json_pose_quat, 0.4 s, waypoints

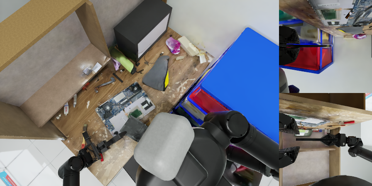R 78 -85 126, 82 58 1, -1 0 100, 29. L 244 71 126, -13 -99 -1, -1 -1 100, 6. Camera 152 40 1092, 22 -19 -96, -66 -75 0
{"right": {"position": [0.078, -0.085, 0.126], "rotation": [0.329, 0.321, 0.627, 0.629], "gripper": 0.029}, "left": {"position": [0.244, 0.071, 0.126], "rotation": [0.703, 0.708, -0.049, -0.045], "gripper": 0.006}}

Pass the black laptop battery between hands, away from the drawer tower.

{"right": {"position": [0.066, -0.089, 0.125], "rotation": [0.331, 0.334, 0.624, 0.625], "gripper": 0.030}, "left": {"rotation": [0.704, 0.707, -0.049, -0.045], "gripper": 0.000}}
